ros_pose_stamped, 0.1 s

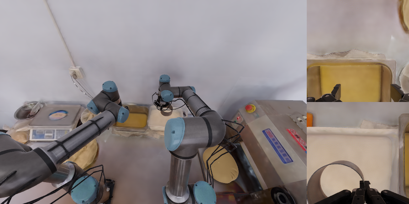R 599 -94 173, 0 1 -100, 5 100 1, 3. L 465 221 232, 13 0 -99, 2 100 0, 88. Camera -122 -26 989, 70 0 -72, 3 -100 3
right_pose: {position: {x: 0.5995, y: -0.0936, z: 0.1732}, orientation: {x: -0.025, y: -1.000, z: -0.005, w: 0.002}}
right_gripper: {position: 0.0032}
left_pose: {position: {x: 0.4647, y: 0.2207, z: 0.2319}, orientation: {x: 0.012, y: 0.998, z: 0.000, w: 0.063}}
left_gripper: {position: 0.0875}

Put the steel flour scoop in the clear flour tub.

right_pose: {position: {x: 0.6019, y: -0.0822, z: 0.1159}, orientation: {x: -0.038, y: -0.999, z: 0.000, w: 0.002}}
right_gripper: {position: 0.0001}
left_pose: {position: {x: 0.4925, y: 0.1781, z: 0.1764}, orientation: {x: 0.013, y: 1.000, z: 0.001, w: 0.008}}
